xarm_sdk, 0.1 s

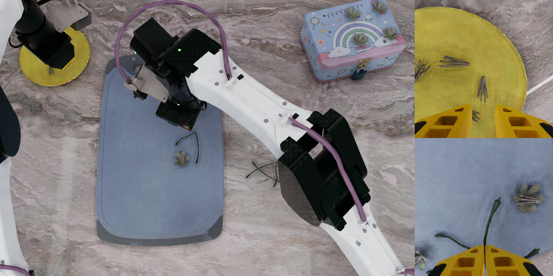R 368 55 57, 11 9 -99, 92 -40 7, 1. L 495 311 46, 6 -7 -100, -65 -76 1, 19. Camera -1 -10 871, 36 2 -93, 1 -100 -2
right.set_servo_cartesian([367.7, 54.7, 57.0, 176.1, -7.4, 67.0])
right.set_gripper_position(8)
left.set_servo_cartesian([495.4, 311.2, 45.5, 179.3, -5.4, -40.4])
left.set_gripper_position(172)

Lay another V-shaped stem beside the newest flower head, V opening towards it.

right.set_servo_cartesian([376.0, 51.3, 54.9, 175.8, -8.2, 66.8])
right.set_gripper_position(0)
left.set_gripper_position(170)
